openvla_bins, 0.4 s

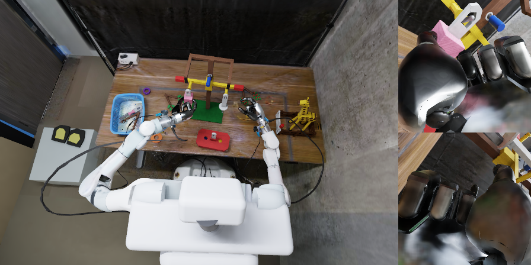R 244 -161 1188, -96 -29 1, -28 89 -35, 42, tips -30 -135 240, -28 -187 242, -7 -144 142, 13 -145 137, 32 -150 128. L -61 -181 1109, 16 -92 35, 99 14 -7, 43, tips -36 143 233, -37 198 235, -12 152 144, 5 158 133, 24 163 123. Camera 1254, 0 -36 -93

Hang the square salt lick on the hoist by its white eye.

128 128 128 128 128 128 119 128 128 128 128 128 128 128 128 128 128 128 128 128 128 128 129 123 135 128 128 128 0 128 128 128 128 128 128 128 128 128 128 128 128 128 128 128
